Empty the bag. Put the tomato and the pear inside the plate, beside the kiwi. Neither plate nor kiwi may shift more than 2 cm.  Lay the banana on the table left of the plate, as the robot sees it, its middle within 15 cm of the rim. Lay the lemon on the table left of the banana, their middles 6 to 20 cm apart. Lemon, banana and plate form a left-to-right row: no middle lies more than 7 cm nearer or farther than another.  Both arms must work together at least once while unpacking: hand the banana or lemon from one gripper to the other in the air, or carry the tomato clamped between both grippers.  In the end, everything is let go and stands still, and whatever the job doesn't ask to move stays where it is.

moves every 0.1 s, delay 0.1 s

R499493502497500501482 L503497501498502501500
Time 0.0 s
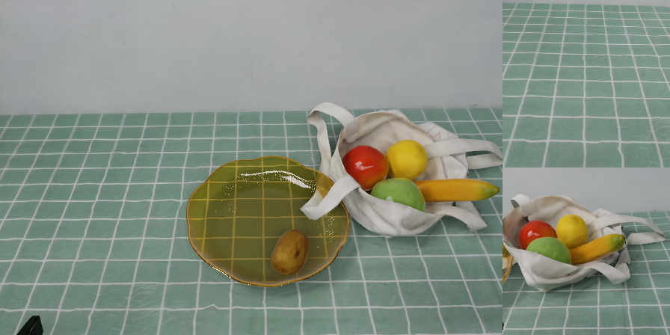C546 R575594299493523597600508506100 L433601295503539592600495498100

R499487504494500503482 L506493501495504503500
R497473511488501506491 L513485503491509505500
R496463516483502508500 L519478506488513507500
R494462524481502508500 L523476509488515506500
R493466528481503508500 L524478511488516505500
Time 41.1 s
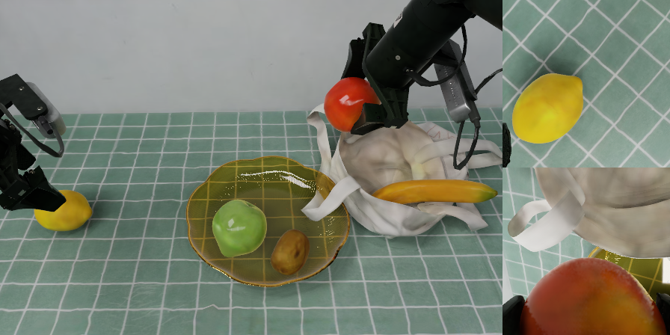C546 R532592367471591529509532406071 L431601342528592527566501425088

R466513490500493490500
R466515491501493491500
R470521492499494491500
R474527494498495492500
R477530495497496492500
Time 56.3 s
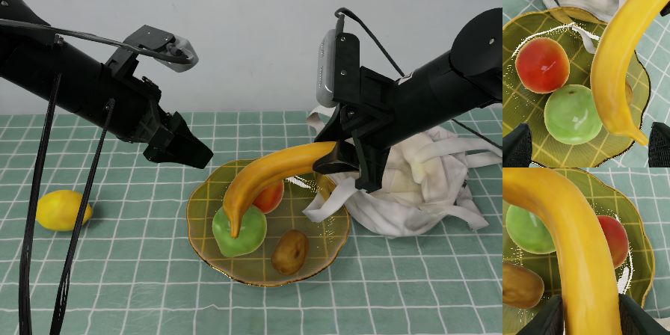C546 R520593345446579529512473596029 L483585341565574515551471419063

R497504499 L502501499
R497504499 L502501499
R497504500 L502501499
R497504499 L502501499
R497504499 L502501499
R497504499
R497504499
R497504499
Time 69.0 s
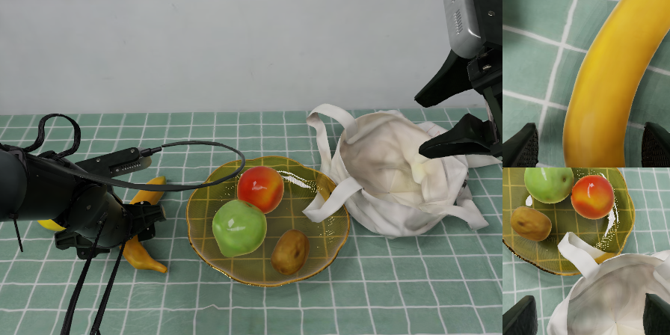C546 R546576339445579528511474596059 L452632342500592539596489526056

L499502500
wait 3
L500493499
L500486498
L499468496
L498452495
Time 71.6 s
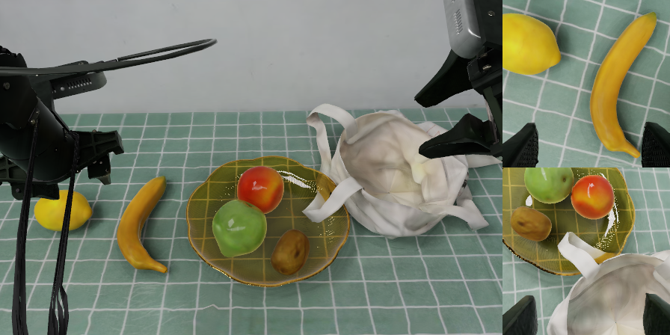C546 R546576339445579528511474596059 L446597338499593538596490526056

L501496500
L501498500
L501498500
L501498500
L500498500
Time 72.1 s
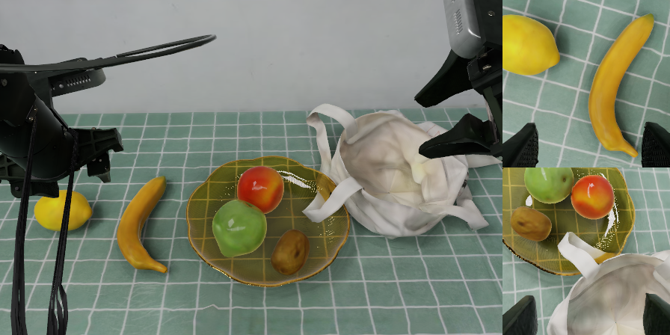C546 R546576339445579528511474596059 L446596338499592538596490526056

L500498500
L501498500
hold
hold
hold
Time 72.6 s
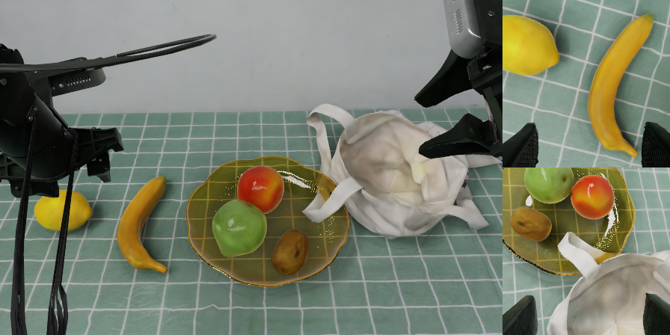C546 R546576339445579528511474596059 L446596338499592538596490526056

hold
hold
hold
hold
hold
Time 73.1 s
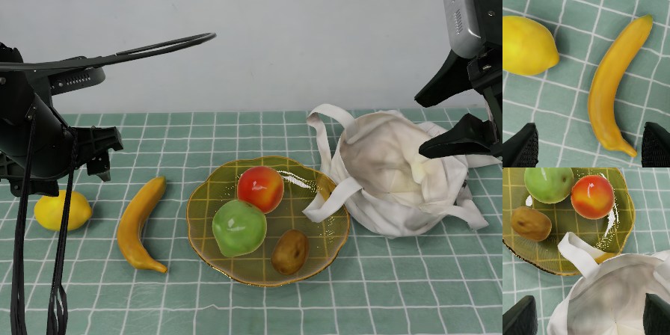C546 R546576339445579528511474596059 L446596338499592538596490526056

done
